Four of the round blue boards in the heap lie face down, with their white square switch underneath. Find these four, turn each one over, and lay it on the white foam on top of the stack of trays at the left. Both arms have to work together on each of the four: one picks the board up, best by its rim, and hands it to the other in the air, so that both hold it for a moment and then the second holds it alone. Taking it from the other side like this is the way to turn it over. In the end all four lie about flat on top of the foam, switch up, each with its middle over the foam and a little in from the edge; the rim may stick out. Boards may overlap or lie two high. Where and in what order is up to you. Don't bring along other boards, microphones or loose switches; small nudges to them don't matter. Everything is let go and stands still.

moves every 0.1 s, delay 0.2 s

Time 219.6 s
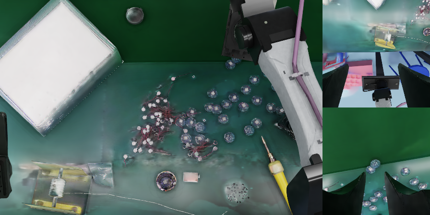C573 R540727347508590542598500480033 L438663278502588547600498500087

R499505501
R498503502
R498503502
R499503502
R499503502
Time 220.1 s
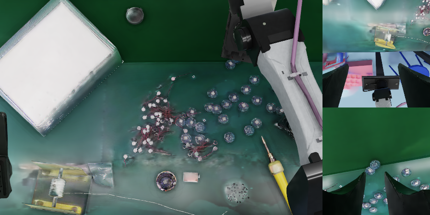C573 R540728347508590542598500479033 L438663278502588547600498500087

R498503502
R498502502
R498499502
R499496503
R500495503
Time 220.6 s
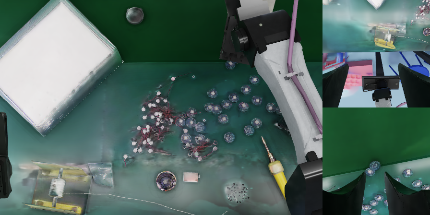C573 R540730347510591541598499478033 L438663278502588547600498500087

R500496502
R500497502
R500497502
R500497501
hold
hold
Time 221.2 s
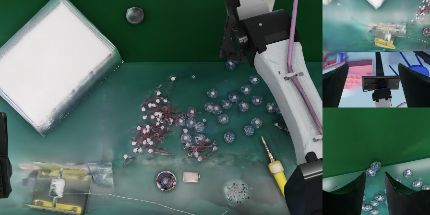C573 R540729347510590542598499478032 L438663278502588547600498500087

R500499500502503500500
R501499500503506499500
R502500496503512497500
R502496495505516496500
R503492498507520496500
R505488498508522496500
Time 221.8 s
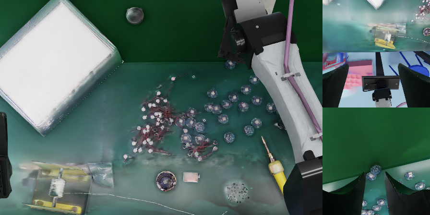C573 R540732348514589544596499472032 L438663278502588547600498500087

R507487501510523495500
R509489501510524495500
R508492500510524495500
R507495499509524495500
R506497500508521495500
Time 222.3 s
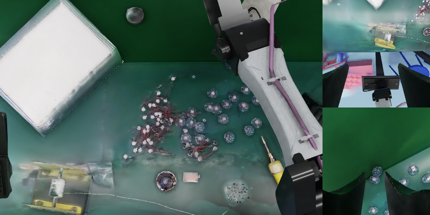C573 R540731348532583546584498446032 L438663278502588547600498500087

R505501501507517496500
R505506500504511497500
R505506499502507498500
R504504498500504498500
R503504498499502498500
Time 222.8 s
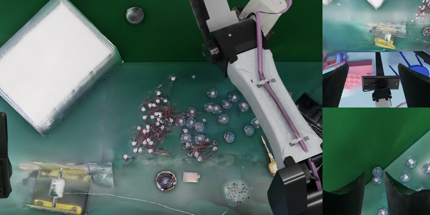C573 R541730349543578546573500432032 L438663278502588547600498500087

R502504498
R502505498
R502504498
R501502499
hold
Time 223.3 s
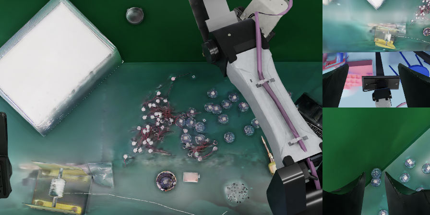C573 R542730348544577545572499430032 L438663278502588547600498500087

hold
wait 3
R500504499
R499507499
R500509498498500499500
R500512496
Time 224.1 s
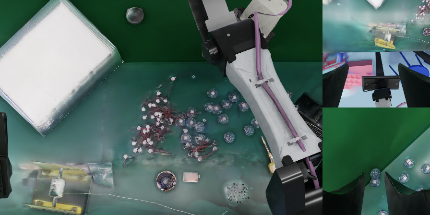C573 R542730349545577545572499430032 L438663278502588547600498500087

R500513497
R500509498
R501506499
R501506499
R501508499
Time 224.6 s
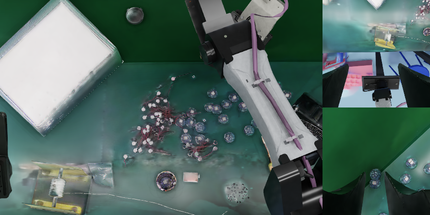C573 R541733348546577544572498430032 L438663278502588547600498500087

R502508498
R502508497
R502508497
R502508496
R502508496
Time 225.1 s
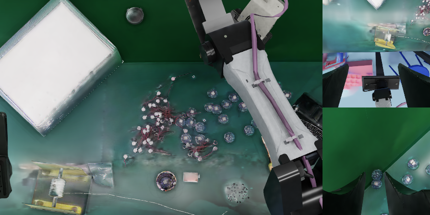C573 R541733349545577545572498430032 L438663278502588547600498500087

R502508496
R502505497
R501502498
R501502498
R501502498
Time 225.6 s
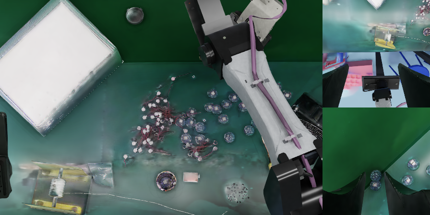C573 R541734348546577544571497430032 L438663278502588547600498500087

R501502498
R501501498498500501492
R501500498498500500492
R501500498498499500484
R500499500499499501485
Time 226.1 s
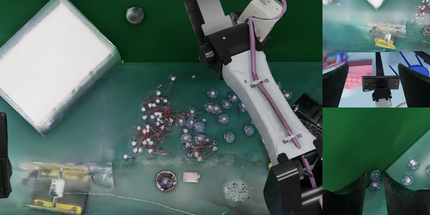C573 R541734348546577544571498430027 L438663278502588547600498500087

R500500500499499501487
R500500500499499501488
R500500499499499501492
R500496499499499501492 L500500501502502499460
R499493499500499501492 L500501501503504498460
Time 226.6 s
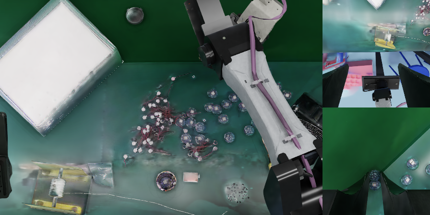C573 R542734348546577544571497430019 L438663278502588547600498500087

R498487500 L502502503507508495469
R498482500502499502490 L503501503510511493490
R497476500503497505490 L508500504513513492494
R496472500504496508490 L512500505515515491500
R492465500506492514490 L517502507515516491500
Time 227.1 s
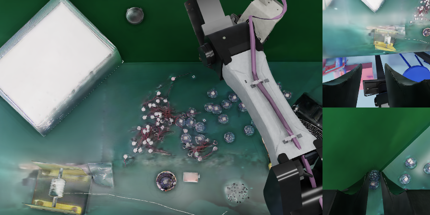C573 R542734347546577543571496430019 L437666280508586550600494495039

R491458501508490519490 L519504508514517490500
R489452497509488523490 L523505510514517490500
R484451495509487524490 L524506511514516490500
R477454490508486525490 L527506511514516490500
R472457488507485525490 L529506511514516489500
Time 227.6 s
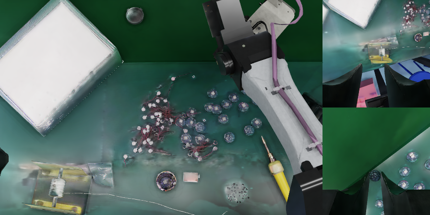C573 R539728345526583549577513437019 L441671286525576560596487476039

R469459486507485525490 L532507512513517489500
R467457485508485526490 L534507511513517489500
R465455484508485526490 L538507511513517490500
R464454483508485526490 L539507510513517490500
R462455482508485526490 L539506510512517489500
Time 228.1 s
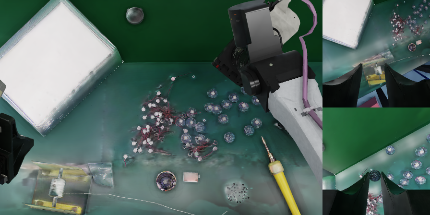C573 R528718337488582555577542453019 L450679295544560567588484456039

R462456480508486527490 L539506509512517489500
R461457478507486527490 L539507509511517488500
R460457477507486527490 L539511508508516488500
R459458477507486527490 L538514507506516488500
R460459476506485527490 L538515507506516488500
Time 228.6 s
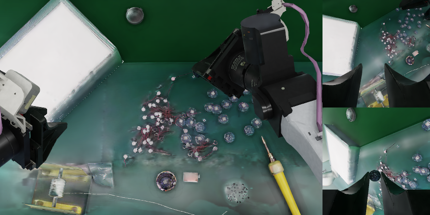C573 R517710331459571557568565467019 L461683302559543568578488439039

R459461474505484527490 L536513506506517488500
R459463473505484527490 L535513504505517489500
R470468477503488520490 L526509498501513491500
R473470478502488519490 L524507497501512492500
R475468482504489519490 L523504499504512492500
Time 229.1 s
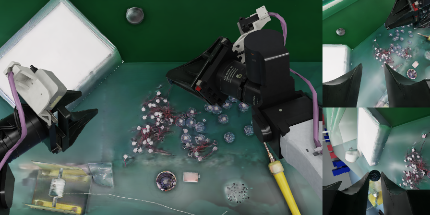C573 R504703325432550553549585482019 L472689309574527561565491425039

R477470483504489517490 L522505499503512492500
R478478482502489516490 L521508496501512493500
R481482485502489515490 L518506495501511493500
R483488486500490514490 L517504495502511494500
R485497487498491511490 L516505494500510494500
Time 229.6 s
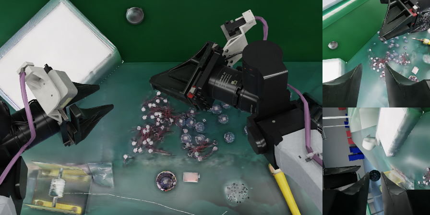C573 R496694321416528547529596493019 L479690312583515554555496417039

R488501489497493508490 L513504493499508496500
R488500490498491510490 L512503493500509495500
R488497491501490514490 L512502495503511494500
R489499490500489514490 L512504494502512494500
R491504490496490511490 L511508492498511495500
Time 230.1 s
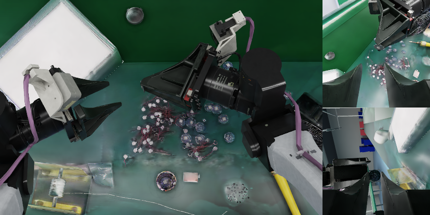C573 R492692320410513540514599500019 L482689314587506548548501412039

R492503491496490510490 L510505491498510495500
R494499492497493507490 L508503492498508496500
R496498494497495504490 L506504491496506498500
R497495495499497502490 L505504492496504499500
R497495496500497502490 L504503494497503499500
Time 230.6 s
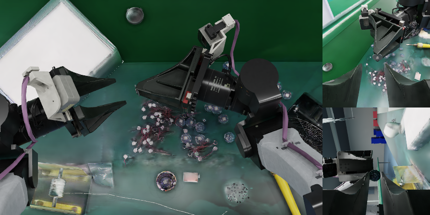C573 R490695318406504533504600497019 L484690314591501541541501409039

R497495497501498502490 L504502494498503499500
R497495497501498501490 L504502496498503499500
R497497498 L503501497
R497498498 L502501499
R498498499
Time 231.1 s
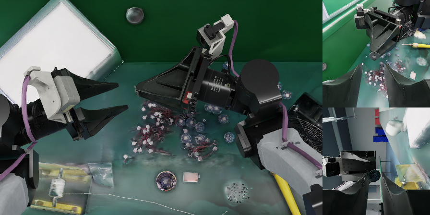C573 R490694317405503532502600497019 L485691312592501538538498408039

R499498500
R500498501
R500498501
R500498501
R500498501
R500498501
R500498501
R500497501
R500497501
R500497501
R500497501
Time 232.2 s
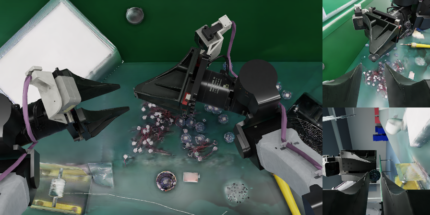C573 R490694316405504531503600497019 L485691312593501538538498407039

R500497501
R500498501
R500498501
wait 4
L504500502
L507501503
L507501504
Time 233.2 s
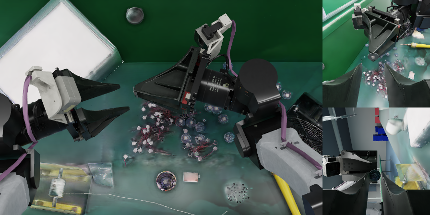C573 R490693317405503531502600497019 L485691312593501537538498407039

L506499505
L505498507
L506497507
L506497508502498500500
L506495508502498500500
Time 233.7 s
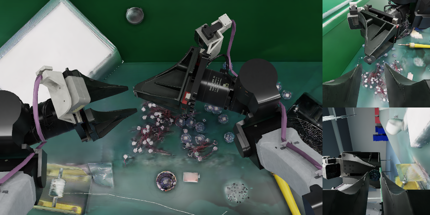C573 R490693317405503531502600497019 L489693312593501536536497407039

L505495508
L502494508
L500495507
L499495506
L499496505
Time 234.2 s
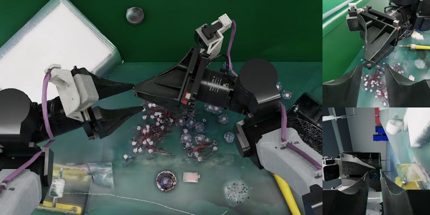C573 R490693317405503531502600497019 L491693313593501536536497407039

L499496505
L499496505
L500496504
L500498502
hold
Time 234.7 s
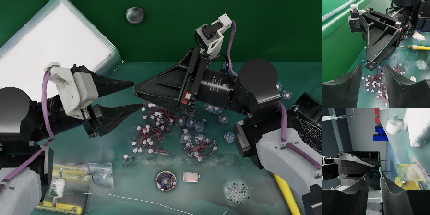C573 R490693317405503531502600497019 L491692314593501537537498407039

hold
hold
L500500500500500500492
L500500500500500500492
L500500500500500500484
L500500500500500500484
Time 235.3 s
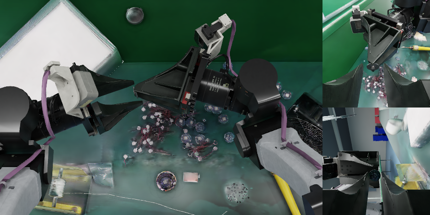C573 R490693317405503531502600497019 L491692314593501538538499407033

L500500500500500500484
L500500499500500500487
L500500500500500500492
L500500499500500500492
L500500499500500500492
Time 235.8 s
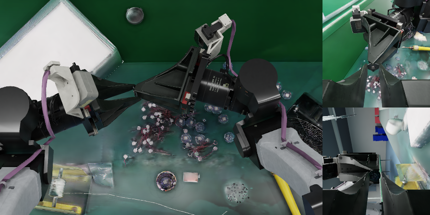C573 R490693317405503531502600497019 L491692314593501538538499407020

hold
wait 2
R500500500500500500514
R500500500500500500510
R500500500500500500506
hold
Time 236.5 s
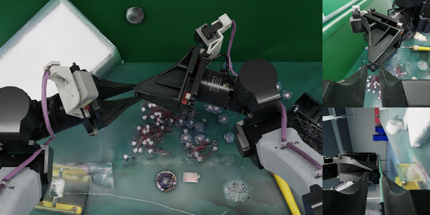C573 R490693317405503531502600497026 L491692314593501538538499407020

hold
hold
R502500500501499497500 L499500499499500504490
R503499501502499494500 L497500499498499507490
R508496502506498487500 L492493500502498513490
R512488504511497482500 L487486503506498519490
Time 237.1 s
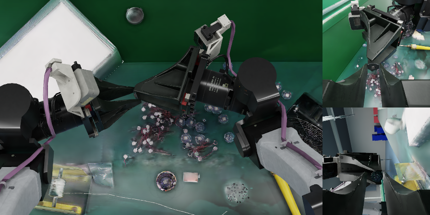C573 R490696316405507530505600494029 L491695313592505538538491408020

R520484504517497479500 L479481510512498523490
R527483504522495479500 L471480517517499525490
R532493504522495478500 L463487523516499526490
R534502504522495477500 L456494526514499527490
R535509503521495476500 L452501532512499526490
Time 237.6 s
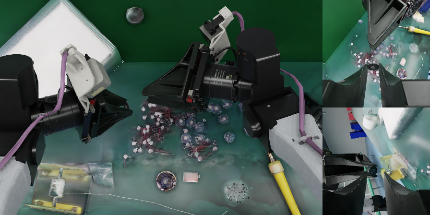C573 R495698316409533524532595494029 L486698310587533535542484411020

R535511503520495476500 L451512532507499526490
R527505505518496482500 L462514526505499520490
R527506505517497482500 L462513526505499519490
R529510502514497481500 L460513525502499519490
R527508501512498483500 L464511523501499516490
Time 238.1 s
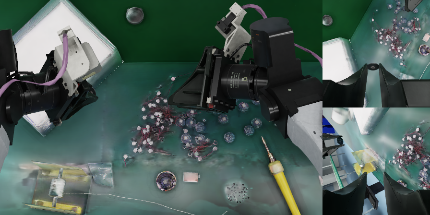C573 R506705315419554524557582510029 L471700317573557537546499411020

R529510502512498482500 L461515524500498517490
R531513500512498480500 L460517524499498518490
R528512499510499483500 L464515522499498516490
R530518496509499481500 L462519521498497518490
R533527491507499478500 L461520522497497519490
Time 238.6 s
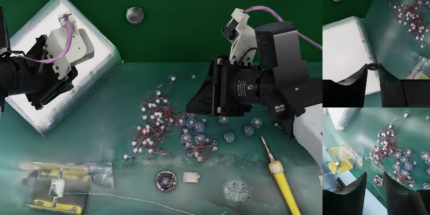C573 R515711314431567527572566522029 L459705324558574534546505411020

R529526489504499481500 L467516518498497516490
R529529488503499480500 L467520517497497517490
R528528487504499479500 L468520516496496518490
R525524488503499482500 L472517515497497515490
R522522489504499482500 L477519511496497515490
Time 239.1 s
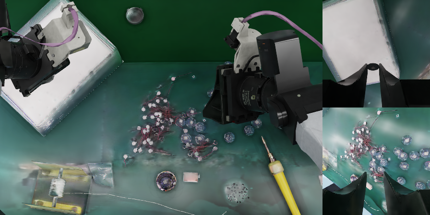C573 R524718314446578533584546529029 L448712330539586531547510412020

R517519490504499483500 L481516509496498514490
R514518489503499484500 L485515509496498513490
R513516490503499485500 L489514508497499512490
R513514491503500486500 L492513506497499512490
R511512491503500485500 L493511504496499512490
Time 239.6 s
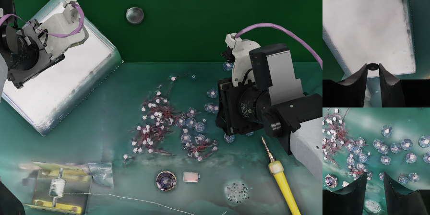C573 R530726312462585535590527533029 L440718333521594527548514414020

R510511491503500485500 L494511504496498512490
R510511492503500485500 L494512504496497512490
R511511491503500485500 L495512502496497511490
R511510492503500486500 L495511502496496511490
R509508492501500489500 L496507502497497508490
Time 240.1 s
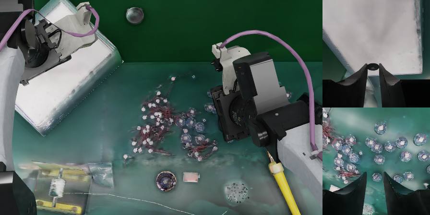C573 R532729311475588539593510537029 L438721334506597523546517413020

R508506492500501493500 L496505502499497505490
R507506492500501496500 L497504501
R506506492499501497500 L497504501
R505506491499501497500 L498504501
R505505491 L499504501
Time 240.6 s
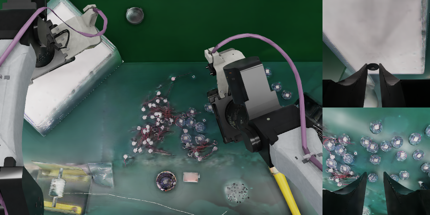C573 R533730311482589542593501538029 L438722334498598520546519413020

R503503493 L500504501
R502499497 L500504501
R500498499 L499504501
L499502501
hold
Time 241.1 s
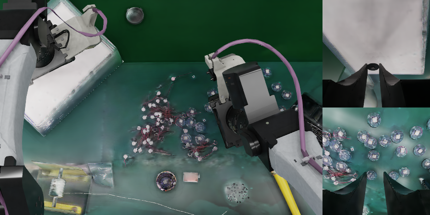C573 R534732309485590541593499537029 L437723334497598519547518414020

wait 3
R499498498
R498497495
R497498494
R497501493
R498503495
R500503497
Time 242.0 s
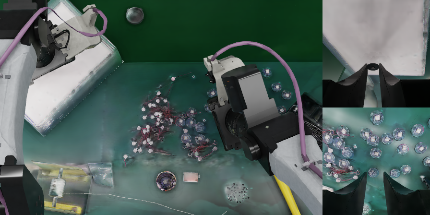C573 R534731308485590542593498538029 L437723334497598520547519414020

hold
hold
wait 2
R501503500499501501500 L501503500499501499490
R501506500498501500500 L501505500
R501508500 L501506501
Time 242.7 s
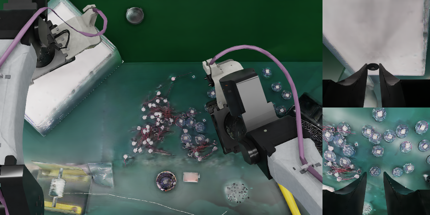C573 R533732307485590541593499537029 L437723334497598520547519414020

R501509500 L501505501499501500490
R501511500497500499500 L501505500
R501513500496500499500 L501505500
R501514500496500499500 L501504500499501499490
R501515500496500499500 L500505498
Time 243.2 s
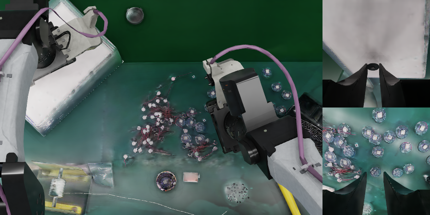C573 R533732307485590542593499537029 L437725335497598519547518414020

R501515500496500499500 L501505498
R501513500496500499500 L502503498
R501512500496500499500 L502502499
R500511501497500499500 L502502499
R501511501497500499500 L501501499
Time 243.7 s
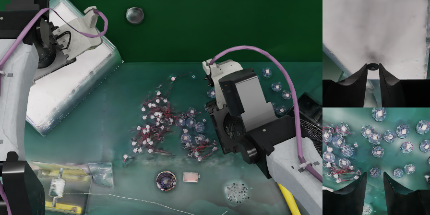C573 R533733307485590541593499537029 L437726335497598519547518414020

R501511501497500499500
R500508501
R500502503
R500502502
R500502501
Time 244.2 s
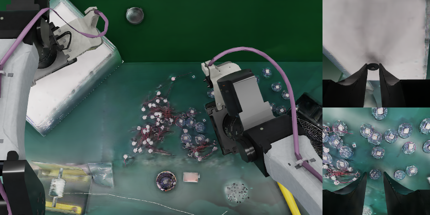C573 R533735307486591539593499537029 L438726335498598518547517413020

R500502500
R500502499
R500502499
R500502499
R500502499499500500492 L500500500499499501519
R500502499499500500492 L500500500500499501519
